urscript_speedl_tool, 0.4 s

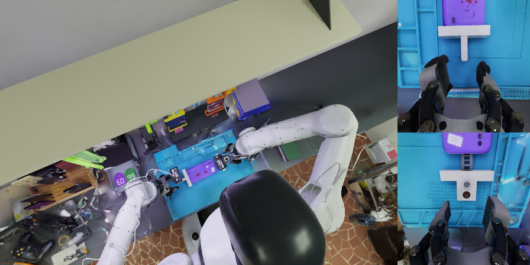R 149 1171 195, -28 95 -12, -43 -1 90, 55. L -120 1168 69, 52 82 25, 43 1 -90, 40. Camera 1228, 0 96 27, 100 0 0

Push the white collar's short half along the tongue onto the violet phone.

speedl(in_tool([-0.004, -0.003, 0.075, 0.02, -0.01, 0.04]), a=5) # right
rq_move(138) # right
speedl(in_tool([0.000, 0.004, 0.089, 0.00, 0.01, 0.00]), a=5) # left
rq_move(169) # left
